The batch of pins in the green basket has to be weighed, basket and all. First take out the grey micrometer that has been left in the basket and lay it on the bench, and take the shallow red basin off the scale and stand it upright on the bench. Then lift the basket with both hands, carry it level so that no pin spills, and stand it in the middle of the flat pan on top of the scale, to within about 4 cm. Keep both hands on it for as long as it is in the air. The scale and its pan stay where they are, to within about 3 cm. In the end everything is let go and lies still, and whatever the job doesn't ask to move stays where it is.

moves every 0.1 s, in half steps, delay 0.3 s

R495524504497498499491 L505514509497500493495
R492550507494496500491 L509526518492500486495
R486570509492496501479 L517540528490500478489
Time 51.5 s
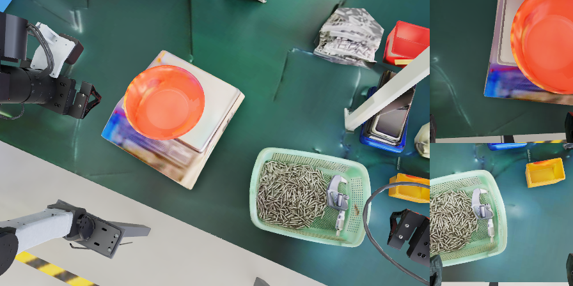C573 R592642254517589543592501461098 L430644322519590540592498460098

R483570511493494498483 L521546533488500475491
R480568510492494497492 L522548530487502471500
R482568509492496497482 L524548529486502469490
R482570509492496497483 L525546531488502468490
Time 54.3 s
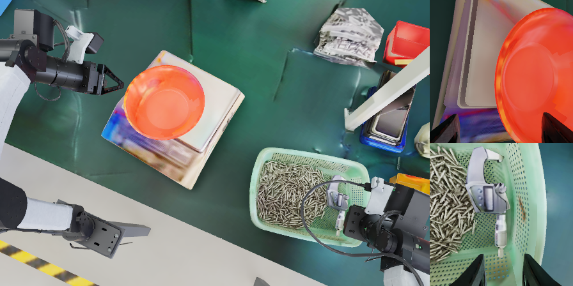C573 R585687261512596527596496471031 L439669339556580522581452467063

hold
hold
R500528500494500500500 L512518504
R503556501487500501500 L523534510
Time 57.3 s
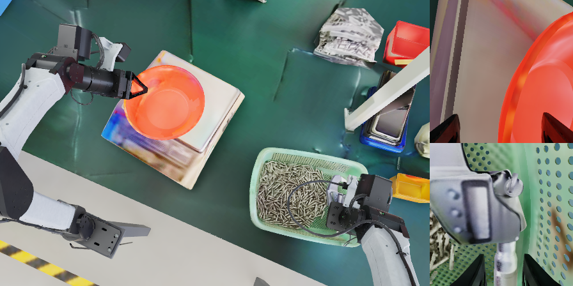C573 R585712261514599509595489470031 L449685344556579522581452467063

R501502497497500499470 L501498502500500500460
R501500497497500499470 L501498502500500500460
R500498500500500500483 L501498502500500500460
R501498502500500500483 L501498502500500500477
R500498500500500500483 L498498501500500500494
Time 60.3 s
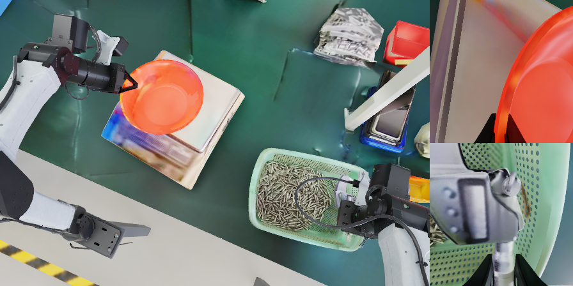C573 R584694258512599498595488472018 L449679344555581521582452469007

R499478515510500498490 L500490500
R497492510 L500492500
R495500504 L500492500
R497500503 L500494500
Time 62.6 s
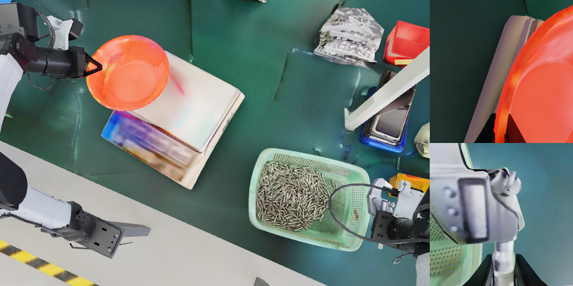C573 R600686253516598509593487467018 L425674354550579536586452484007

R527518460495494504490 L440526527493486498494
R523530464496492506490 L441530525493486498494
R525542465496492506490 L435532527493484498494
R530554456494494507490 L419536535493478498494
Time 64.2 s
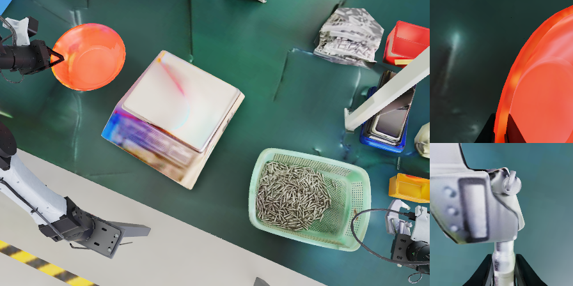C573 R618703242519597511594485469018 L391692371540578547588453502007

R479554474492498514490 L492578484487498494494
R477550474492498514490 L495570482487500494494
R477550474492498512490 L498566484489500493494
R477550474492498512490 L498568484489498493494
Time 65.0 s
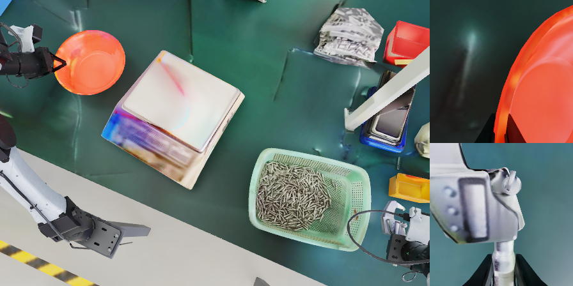C573 R619709242519598511594485469018 L388702373540578548589454501007

R477544472492500512490 L498562479487498494494
R477540472492500512490 L500556478487498494494
R477538474493500511490 L500552478487498494494
R477538474493500511490 L500552478487498494494
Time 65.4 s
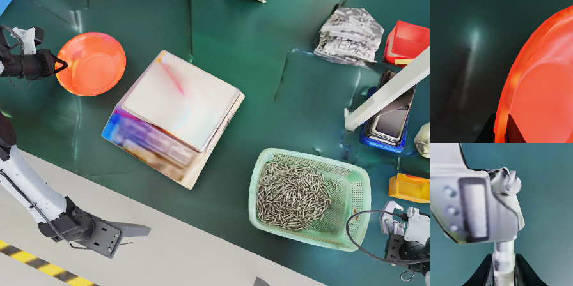C573 R619711242519598511594485470018 L388704373540578548589454501007

R477536472492500514490 L498552479487498494494
R481528477493498511490 L500552478487498494494
R487516488497498508490 L499544481490498495494
R492508495 L500524489495498498494
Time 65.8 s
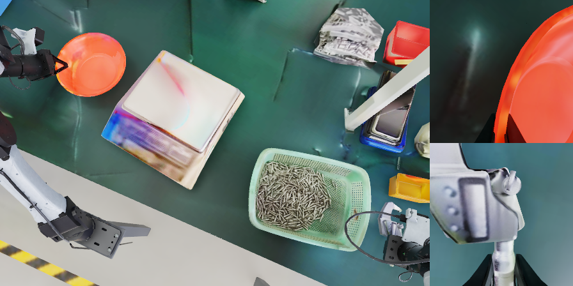C573 R618713241518598510594486469018 L388705373540578547589454501007

R493504498 L499506498
R493504498
R495504498
R495504498
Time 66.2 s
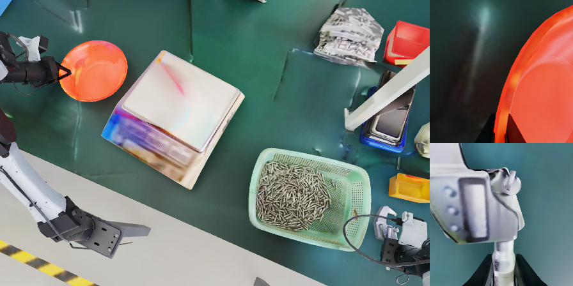C573 R617715239515598508595488470018 L388711370542579544587452504007

R496504500
R496504500
R496504500
R496504500
R496504500
R497504499
R497504499
R497504499
R497504499
R497504499
R497504499500500500525 L499502498498500501540
R497504499500500500525 L499502498498500501540
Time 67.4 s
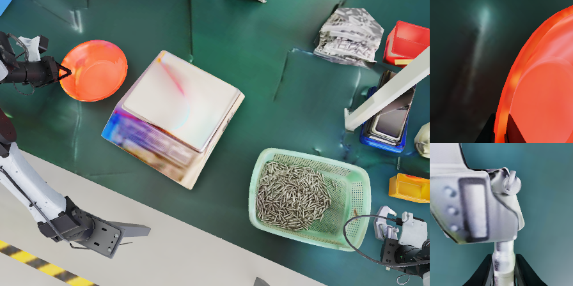C573 R617715239515599508595488470018 L388711371542579544587451504007

R497502499498500501519 L498498501500500500525
R509490501 L500494504
R513488501500502494500 L500494504
R515488501501502491500 L500494504
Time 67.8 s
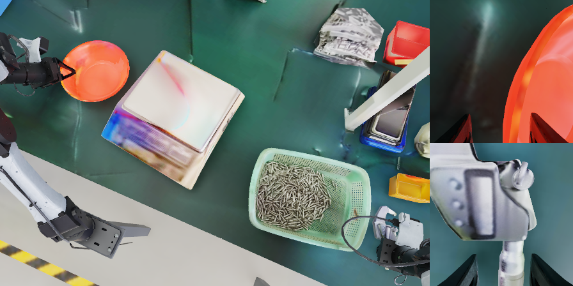C573 R615717239511599508595491470042 L388712370541580543587452505045

R513488501500502494500 L500494504
R511462500500500494500 L489474493
R510436498500500494500 L478452483
R517398504505500490500 L482408481507502502500
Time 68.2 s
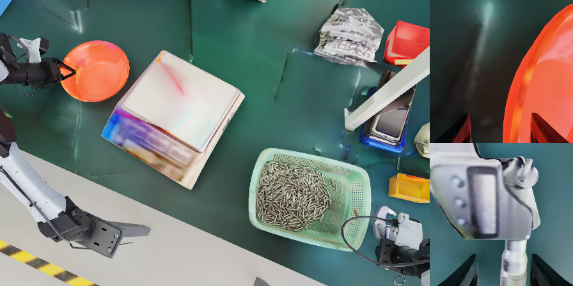C573 R615717239511599508595492470042 L388712370542580543587452505046

R524376508508500486500 L488364490515504505500
R520382514508500486500 L517358494521508511500
R512400515507500489500 L538376492525510514500
R506414515505500492500 L555410477516512513500
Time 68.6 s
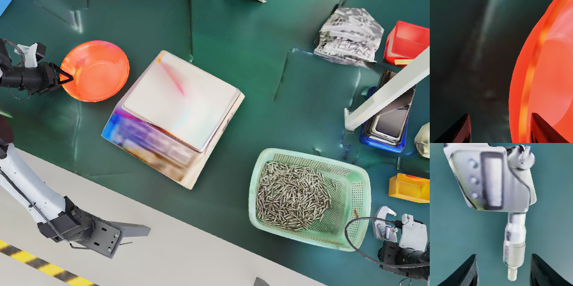C573 R613709237509599506595493471042 L387709363544582537585449511046

R499434520513502495505 L574446459507514512500
R496448529522500496505 L579466455502512512500
R488460530529500502500 L578468451503510514500
R487468528525500503500 L551472470504506511500
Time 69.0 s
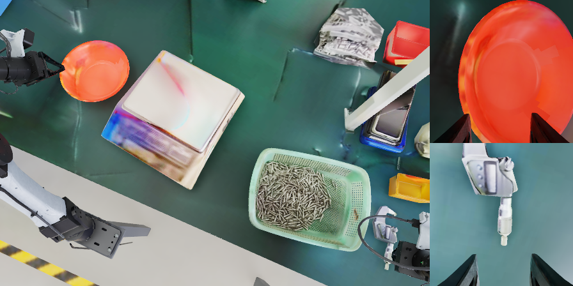C573 R614695238510599507595492471043 L391692361541580543588453504046

R482476531528500506507 L551472470504506511500
R478480532531500508507 L555476464502506512500
R472484534536500510500 L571474456503508514500
R475492524527502509500 L551474470506504511500
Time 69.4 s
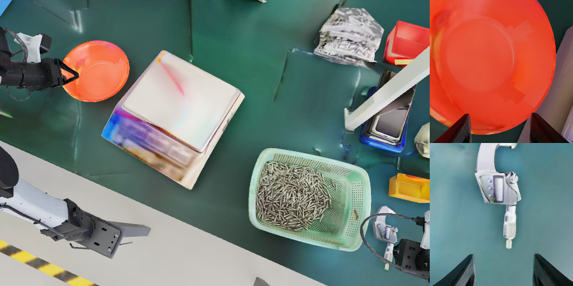C573 R612690240510598516596495471048 L402688354540582540590457498046

R469498525526502512506 L548478469506502511500
R466500530528502513506 L554486462504502509500
R459500533534500515500 L572486453502504510500
R468498527527500513500 L551484470503502507500
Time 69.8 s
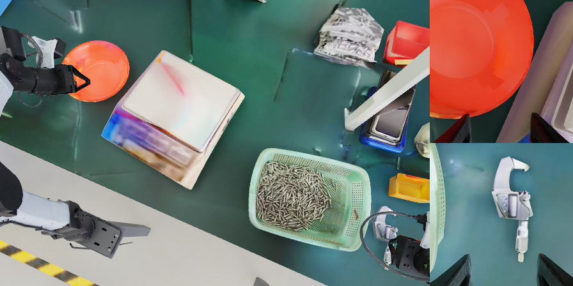C573 R609688244507596529596501472054 L412685348538584539592461494046

R466498528527500513506 L546486470503498507500
R465498532529500515506 L552494463503498507500
R457500533532500516500 L570492452503500507500
R465498526525500514500 L547490467504498505500
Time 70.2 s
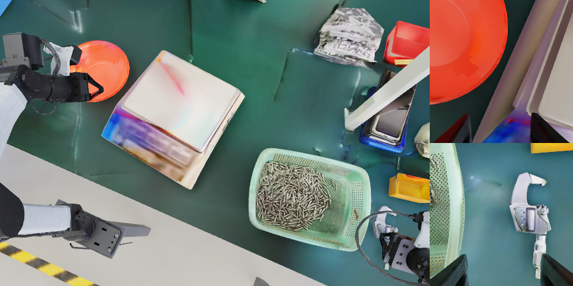C573 R606689248503591540596508473059 L422683342537585537593464490046

R462498525525500514505 L544492468504496505506
R464496529527498513505 L551498466502496506506
R458498531527498515500 L566498454502498506500
R462496525523498515500 L544496470504494505500
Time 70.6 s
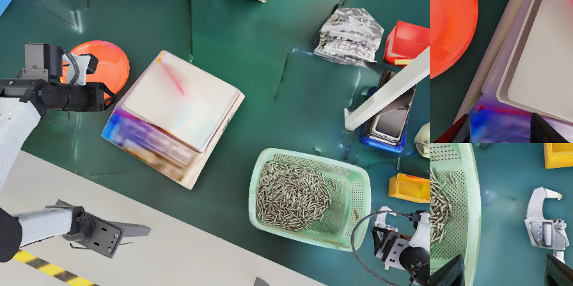C573 R603689252500586551595515474064 L432683335536586537593466488047

R470496516513498512500 L542496469504492505500
R478496510510498509500 L549498466504494505500
R482496509507498506500 L562498455504496505500
R484498508506498504500 L541496472504494505500
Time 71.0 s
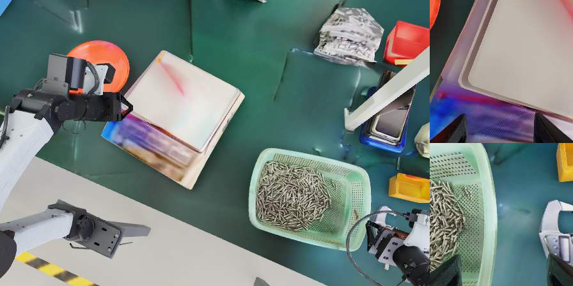C573 R599690255497580560595522476067 L442683329535587536594468486051

R486498508506498504500 L539496472504492505505
R489498504 L547498467504492505505
R493498503 L563498457506496504500
R496498501 L539496472506492504500
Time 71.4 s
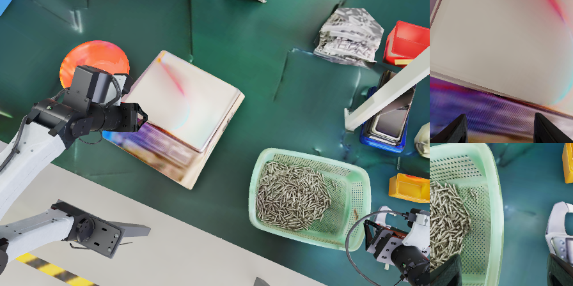C573 R598689256496579561594524476067 L451683322534587535594470484052

L538496475506490504500
L544496470506492504500
L562496461506496504500
L541494478506492504500
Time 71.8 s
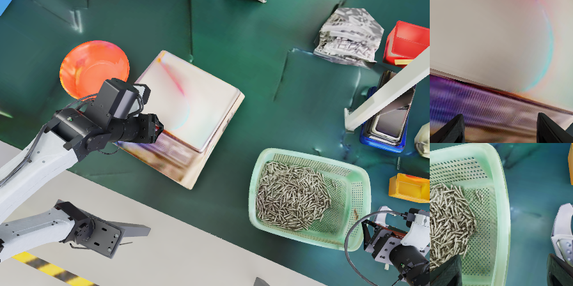C573 R597689256494578563594526477067 L461683316533588534594472483055

L544492481507492502506
L556484479509492501506
L572482470509494501500
L550484485509492501500
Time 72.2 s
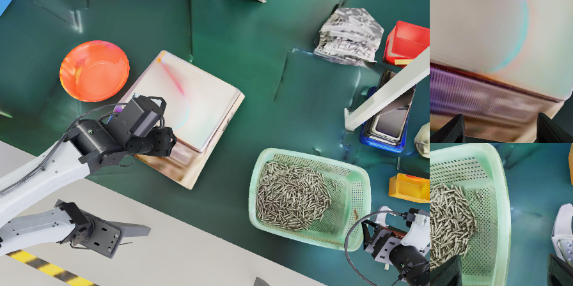C573 R597689256494578563594526477067 L469685309530589533595475481057

L547484484507492502500
L555484477507494502500
L575484467508496499500
L552486480508494499500
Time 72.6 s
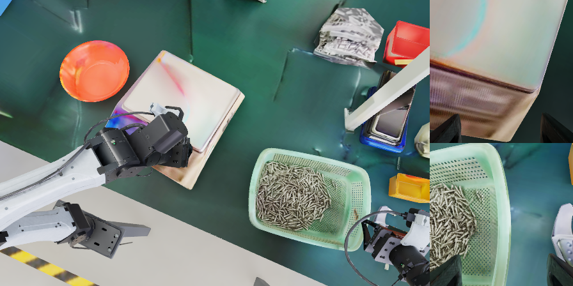C573 R597689256494578563594526477067 L479685303529590533595477480061

L550486481508492499505
L559484475509494501505
L576484465508496499500
L554486478508496499500
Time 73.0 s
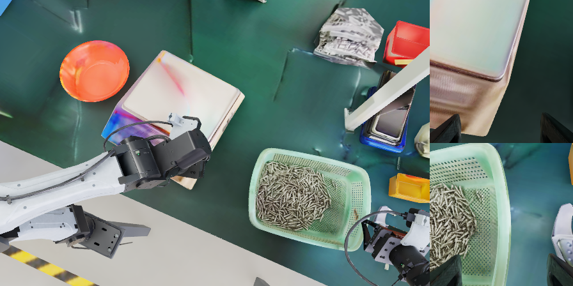C573 R597689256494578563594526477067 L488685297527590533595479479062

L552490480508494499500
L559492475508496499500
L576496463508498499500
L552496474506496500500
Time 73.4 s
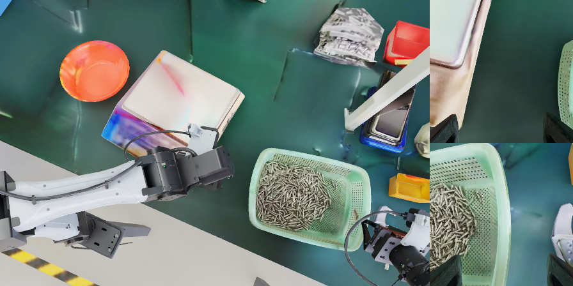C573 R597689256494578563594526477067 L497685291526591533596481478065

L554498478507494497500
L554498479509494495500
L558502474507496495500
L550502474507496497500
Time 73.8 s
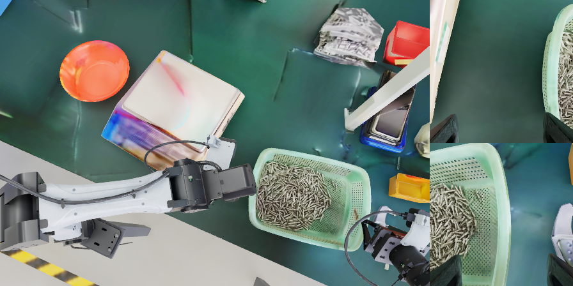C573 R597689256494578563594526477067 L507687285524591533596483477065

L539496485507496495500
L532496488507496495500
L529496491507496495500
L528496489507498497500
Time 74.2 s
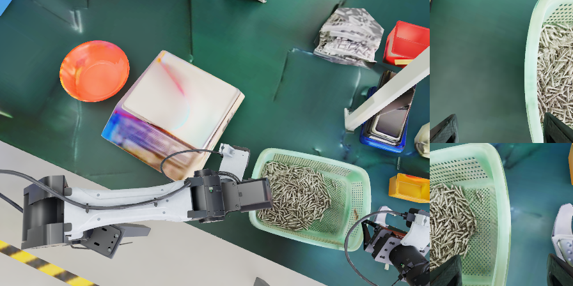C573 R597689256494578563594526477067 L514689281524591533596483478065

L526496490507498497500
L525494493507498497500
L523496493507498497500
L522496491507498497500
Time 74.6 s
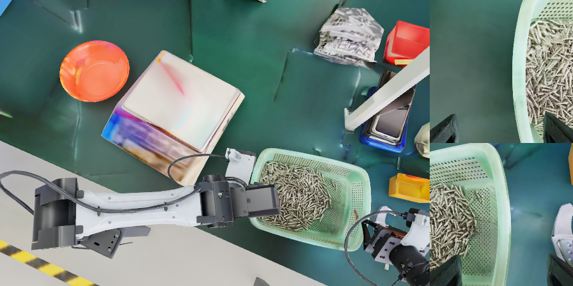C573 R597689256494578563594526477067 L518691279524591534596482479065

L519496493507498497500
L516492496507498497500
L513490499507498497500
L511490500507500497500
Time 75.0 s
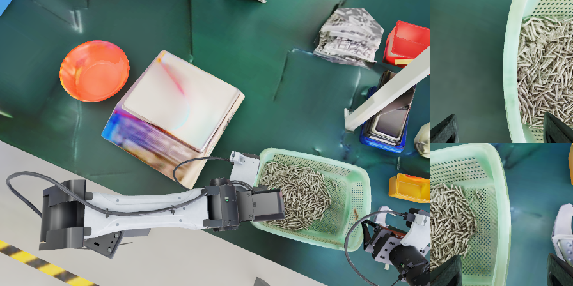C573 R597689256494578563594526477068 L520692278524591534596482479065

L510490498507500497500
L508490499507500497500
L508492499
L505496502
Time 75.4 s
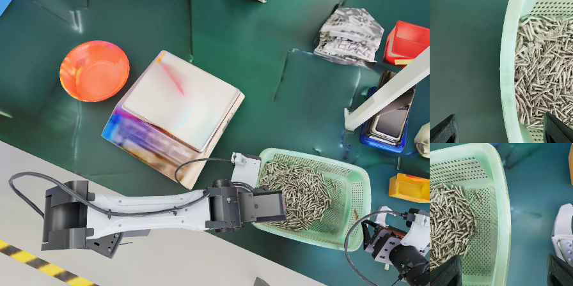C573 R597689256494578563594526477068 L521692277524591534596482479065

L503498503
hold
hold
hold
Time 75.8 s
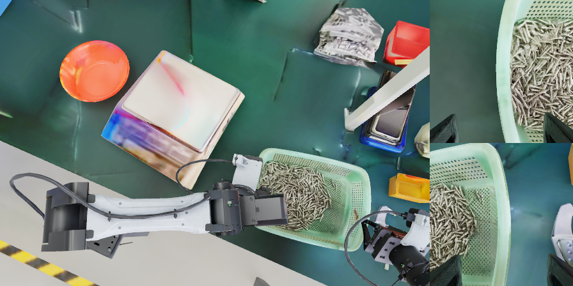C573 R597689256494578563594526477068 L521691277525590537596482479065

R499516513 L509518507
R499532526 L514538514
R493550533 L513558523
R490560530493502509500 L503566525498502507500
R490558523491504510500 L494568528498502511500
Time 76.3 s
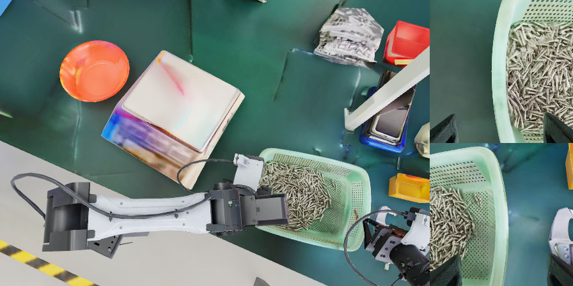C573 R598689258496576564595523478068 L523691278527589538596480479065

R491548521493504509500 L487562528498502511500
R492538512495504508500 L484548521497502510500
R493534509494504507500 L483542517497504510500
R493532509494502507500 L484540515497504510500
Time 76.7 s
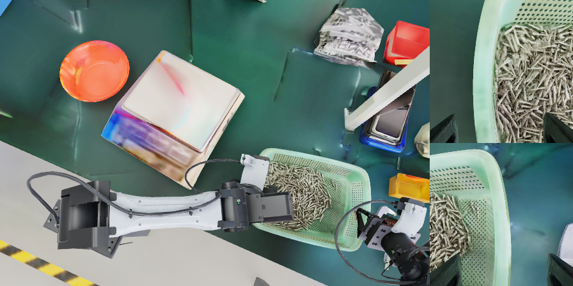C573 R598695264496576565595523479068 L528698280529588538595478479065

R493532509494502507500 L484542515495504510500
R494532507494502507500 L482542515495502510500
R494530507494502507500 L484540515495502510500
R494530507494502507500 L484538515497502508500
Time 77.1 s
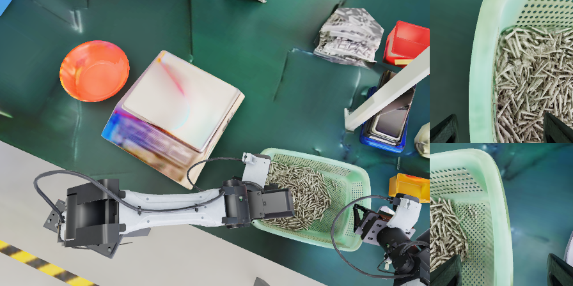C573 R597698266496576565595523478068 L529702282529588539595478478065

R492530507494500507500 L483536513497502508500
R493526503496500506500 L481530512497502508500
R493522498495500504500 L478528510495502510500
R493518498495500504500 L478526509495504510500
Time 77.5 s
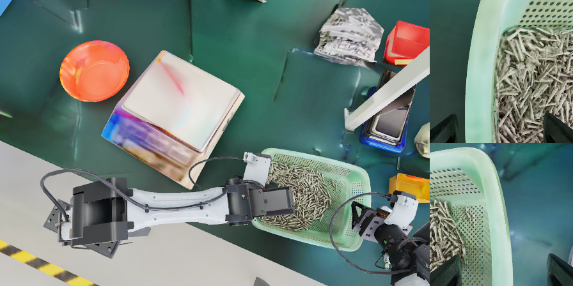C573 R597701268496576564594524477068 L530705283529588539595478479065

R493516498495500504500 L479524508495502508500
R493514498496500506500 L479522508497502508500
R495514498496500506500 L479522508497502508500
R496512500 L483518506497502508500
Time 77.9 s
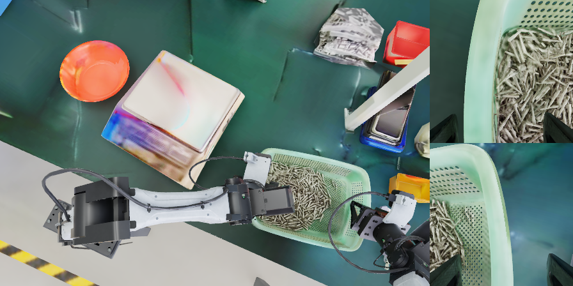C573 R597702268496577564594524477068 L530706283528588538595479479065

R496508500 L490510502
R496504500 L496506500
L495504498
L496502500
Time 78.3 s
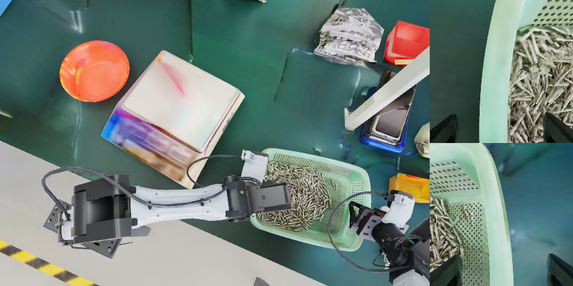C573 R597703268495578563594525477068 L528708284526589537596481478065

L496502500
hold
hold
R498500501500500500460 L500500500500500500460
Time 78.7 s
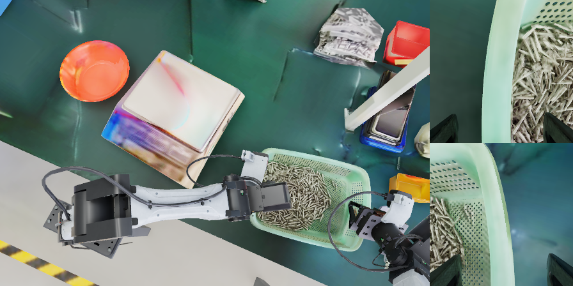C573 R597703268495578563594525477068 L528708284526590536596482478065

R500500500500500500460 L501500502500500500460
R500500500500500500464 L501500502500500500467
R500500500500500500482 L500500500500500500484
R500500500500500500492 L500500500500500500493
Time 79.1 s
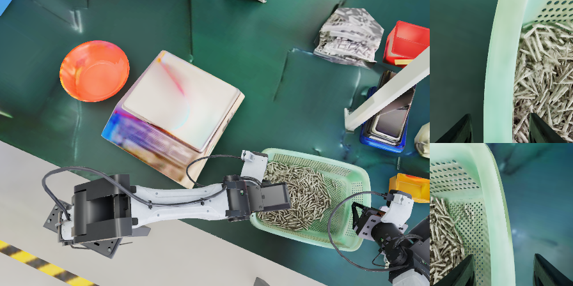C573 R597703268495578563594525477038 L527708284525590536596482478035

L498500501502500499495
L498500501502500499495
L498500501501500502495
R502484499499498496486 L498484501501500502485
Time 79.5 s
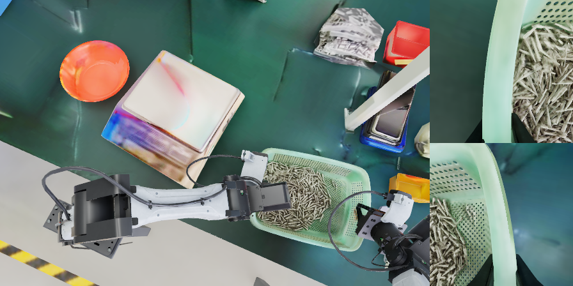C573 R596703268494578563593527476015 L528708284526590536596481478016

R502466499 L498466501
R505434502 L501434502
R507404506504498494490 L504404505504504499490
R503374525513498489490 L499382515506504493490
R503344546524496484490 L499362530512500487490
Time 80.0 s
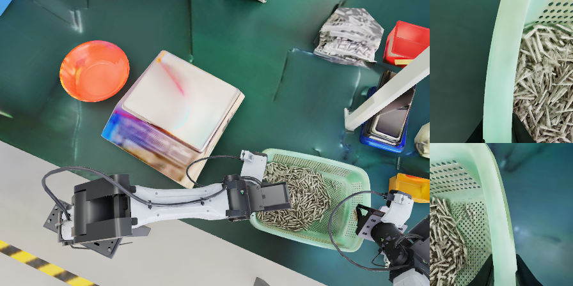C573 R595703267493580560593528474014 L527708283524591535596482480015

R508356555530496482490 L505376536518500485490
R501350564532496482490 L499370548520500484490
R492348563528496483490 L488366547517500487490
R493364556528496483490 L492380540517500487490
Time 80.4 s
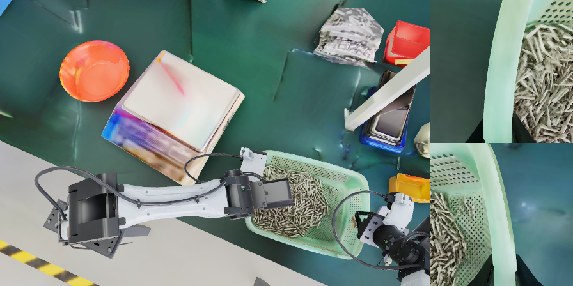C573 R592697263489585552591529471014 L524700282520593529597485479015

R495358555530496482490 L495378543520502484490
R494358552528498483490 L492378540518502485490
R494372547528498483490 L493390533516502485490
R501390542530498484490 L501406530518502485490
